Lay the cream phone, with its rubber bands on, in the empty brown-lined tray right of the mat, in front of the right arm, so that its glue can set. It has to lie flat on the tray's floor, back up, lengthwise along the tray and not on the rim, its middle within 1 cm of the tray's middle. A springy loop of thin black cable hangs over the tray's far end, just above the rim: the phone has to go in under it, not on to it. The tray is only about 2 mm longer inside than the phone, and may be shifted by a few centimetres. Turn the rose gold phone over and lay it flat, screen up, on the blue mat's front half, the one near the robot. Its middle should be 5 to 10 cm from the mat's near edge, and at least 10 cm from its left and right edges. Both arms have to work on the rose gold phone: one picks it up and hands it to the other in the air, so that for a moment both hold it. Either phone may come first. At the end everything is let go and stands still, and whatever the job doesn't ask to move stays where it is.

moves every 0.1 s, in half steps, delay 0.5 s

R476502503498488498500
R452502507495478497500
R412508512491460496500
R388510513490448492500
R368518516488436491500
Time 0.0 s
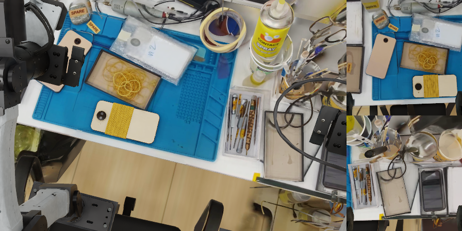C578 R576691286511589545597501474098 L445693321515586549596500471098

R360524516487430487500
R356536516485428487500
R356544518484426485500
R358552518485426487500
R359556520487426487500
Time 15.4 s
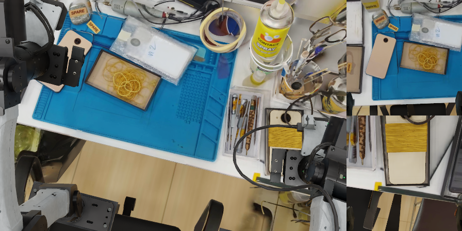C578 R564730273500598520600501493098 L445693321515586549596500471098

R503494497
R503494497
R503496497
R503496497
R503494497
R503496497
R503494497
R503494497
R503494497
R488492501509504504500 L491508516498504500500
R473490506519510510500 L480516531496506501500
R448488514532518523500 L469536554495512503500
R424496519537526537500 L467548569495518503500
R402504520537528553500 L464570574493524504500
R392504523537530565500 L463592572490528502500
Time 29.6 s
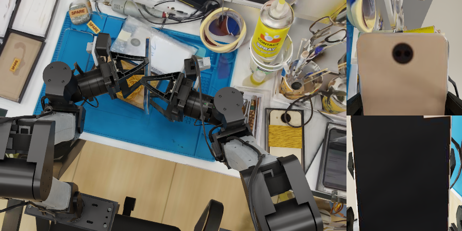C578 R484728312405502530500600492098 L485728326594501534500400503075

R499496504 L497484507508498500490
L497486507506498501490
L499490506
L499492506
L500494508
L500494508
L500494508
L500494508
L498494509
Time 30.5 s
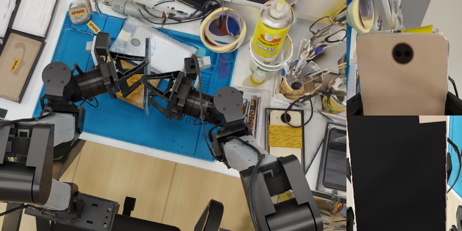C578 R484728313405502531500600492098 L485727326594500534500400501075

L498494509
L500494508
L499494506
L499494506
R500500500500500500463 L499494506
R500500500500500500463 L499494506
R500500500500500500481 L499494506
R502502500498500500486 L499494506
R502502500498500500486 L499494506
R502502500498500500486 L499494506
R502502498 L499494506
R502502498 L499494506
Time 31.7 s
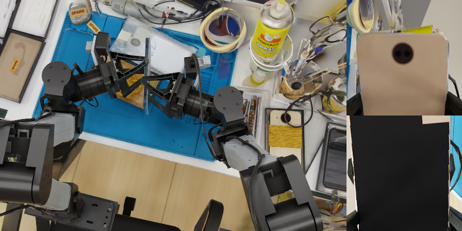C578 R484727313405502531500600493075 L485727326594501534500400501075

R502504498 L501494506
R502504498 L501496504
R502504498 L499496504
R502506498
R502506498
R501506496
R501506496
R501506496
R501506496
R501506496
R501506496
R501506496 L500500500500500498523
R501506496 L500500500500500498523
R501506496 L500504500500500500516
R501504496 L499516496494500501500
R501504496 L501516496
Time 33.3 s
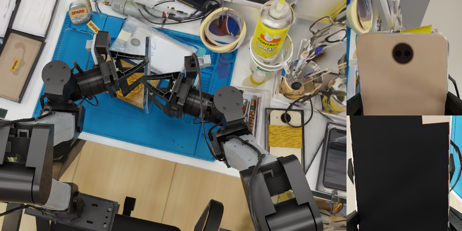C578 R484727314405502532500600494075 L485726326594500534500400500075

R501504496 L501516496
R501504496 L481516506494494501500
R501504496 L461516517494486501500
R505504493497502495490 L426514533496474501500
R509504494496506493490 L399514544496464501500
R516488490499512486490 L390518538494460499500
R521462491506518480490 L390520531494462499500
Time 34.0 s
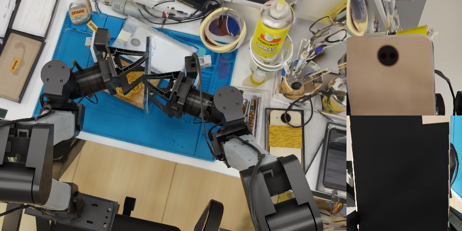C578 R484727314405502532499600492075 L485724327594499534499400498098

R526450488512522471490 L410522519492468500500
R524448490516522463490 L429524512491476498500
R524460490518520453490 L462524503491486498500
R523466495518518445490 L483524496491494498500
R520460508525512437490 L496526493489498498500
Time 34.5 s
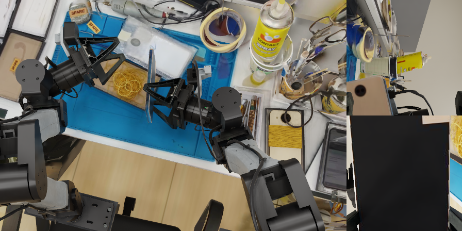C578 R486737309407518533508595470075 L465723336583498555500400496098

R517448521530508434490 L496526493489498498500
R517448529533500429490 L498526492489498498500
R517458529530496425490 L498526492491498498500
R515466531529488422490 L498524492491498498500
R514480534526484418490 L498526492491498498500
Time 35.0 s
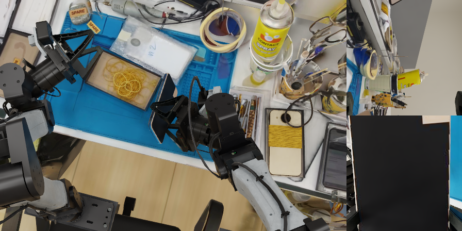C578 R492743298424556533538579452075 L456723339578497563501400495098

R514492536522480417490 L498526492489498498500
R517496537523476419490 L498526492489498498500
R514508542522474427490 L498526492489498498500
R511520541522474435490 L498524492491498498500
R509534539519478450490 L498524492491498498500
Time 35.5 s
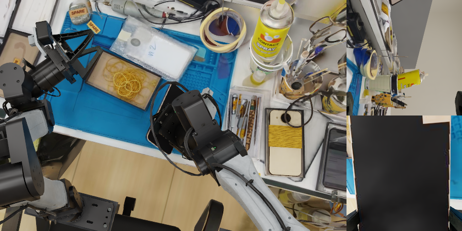C578 R494744293459588526575548455075 L456723339578498563501400495098

R508542535518484463490 L498524492491498498500
R502534536519490477490 L498524492491498498500
R502530528517492486490 L498524492491498498500
R508522519512494489490 L498526492491498498500
R509512514510496490490 L498526492491498498500
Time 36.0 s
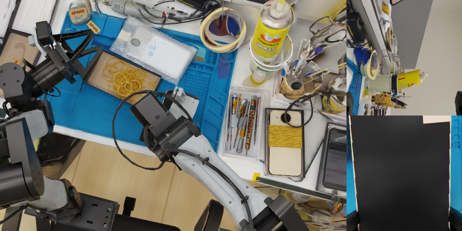C578 R496755292500598521595506470075 L456723339578498563501400495098

R506498517510496491490 L498526492489498498500
R506494515509496494490 L498526492489498498500
R503494514507496494490 L498526492489498498500
R503494514507496494490 L498524492491498498500
R503494514507496494490 L498524492491498498500
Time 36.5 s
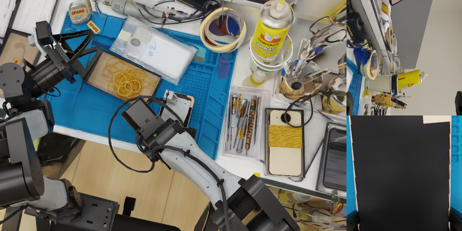C578 R496763294506597525596501474075 L456723339578497563501400495098

R503494514507496494490 L498524492491498498500
R503494514507496494490 L498524492491498498500
R503494514507496494490 L498524492491498498500
R503494512507498494490 L498524492491498498500
R502494510505498497490 L498524492491498498500
R502494508 L498524492491498498500
R502494508 L500524492491498498500
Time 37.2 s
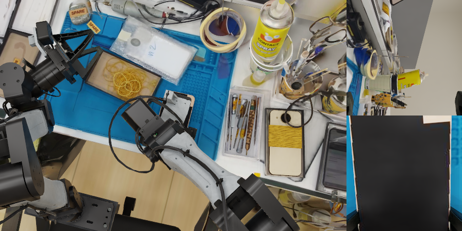C578 R496763294506596526597501474075 L456723339578498563501400496098

R501494506 L501520494493500497500
R499494506 L501518494494500499500
R501496506 L501518494493500497500
R501496506 L503518493493500497500
R501496506 L503518493491500498500
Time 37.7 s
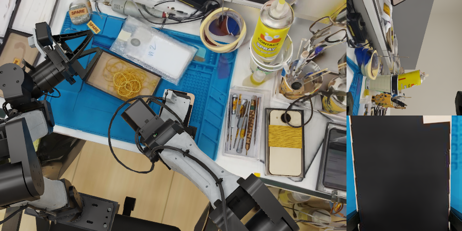C578 R497763295507596527597500476075 L456724339577498564501400497098

R501496506 L503520495491500498500
R501494506 L503520495491500498500
R501496506 L503518495493500497500
R501496506 L503518495493500497500
R501496504 L503518495491500498500
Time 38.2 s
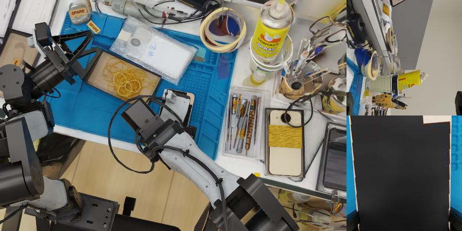C578 R497763295507596527597500476075 L456723339577498564501400495098

R501496504 L503518493491500498500
R501496504 L503518493491500498500
R501498504 L503516493493502497500
R501500504 L503516493493500497500
R501500504502502500520 L503518493491500498500
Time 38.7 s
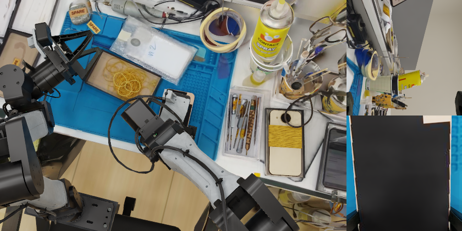C578 R497763295507596528597500476075 L456724339577498564501400495098

R502500502502502500520 L503518493491500498500
R500500502502502500514 L503516493491502498500
L503516493493500497500
L503516493494500499500
R499502496 L503516493494502499500
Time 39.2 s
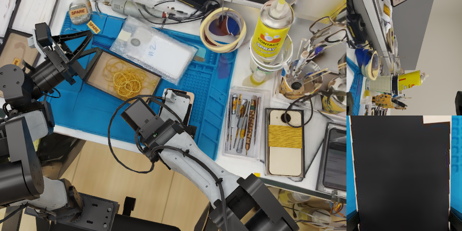C578 R497763296507596529597500476080 L456724339577498564501400496098

R499488496 L503516495494500499500
R499476494 L503514495
R496446493 L503514493
R490414494 L503514493
R478384495506500509500 L503514493
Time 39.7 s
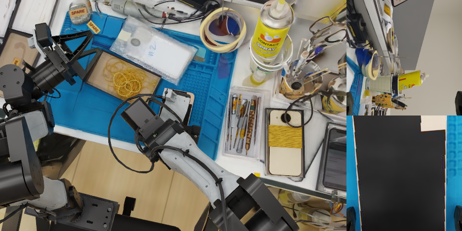C578 R497763297508595530597499476094 L456724339577498564500400497098

R470364496509502514500 L503514493
R470376496512502516500 L503514493
R474400494511504514500 L503514493
R481442496509504510500 L503510495
R486474501507504511500 L502506498
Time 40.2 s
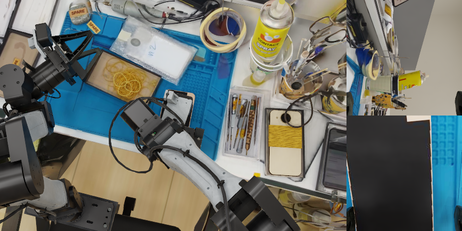C578 R499757293514596524597492477094 L456724339577498564500400497098

R491482504506504509500
R492482502504504509500
R496482499504504507500
R496482499504504507500
R496482499504504507500
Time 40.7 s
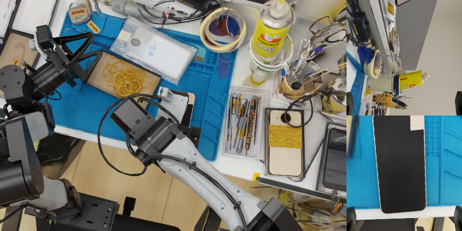C578 R496744291511596527597495478094 L456726338577499564500400499098

R496482499504504507500
R496482499504504507500
R496484499503504505500
R496488499
R498494498
R498494498
R498494498
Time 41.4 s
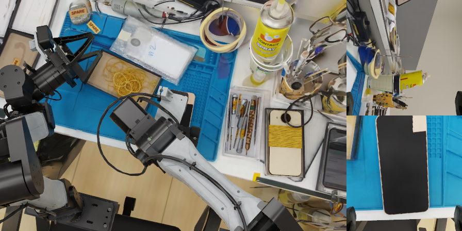C578 R496743292510595528597497476094 L456726338577500564500400499098

R498494498
R498494500
R498494500
R498494500
R498494500
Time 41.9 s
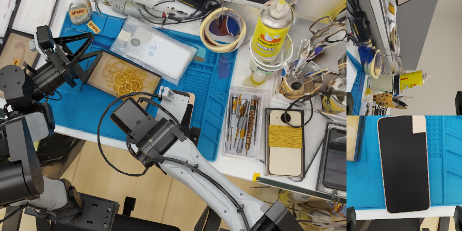C578 R496742291509595529597498475094 L456726338577500564500400499098

R498494500
R498494500
R498494500
R498496500
R496496501
R496496501
R496496501
R497496503
R497496503
R497496503
R497496503
R497496503
hold
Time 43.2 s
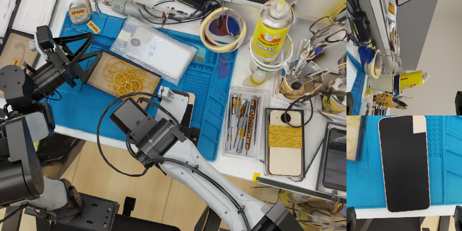C578 R495742291509595529597499475094 L456726338577500564500400499098

done
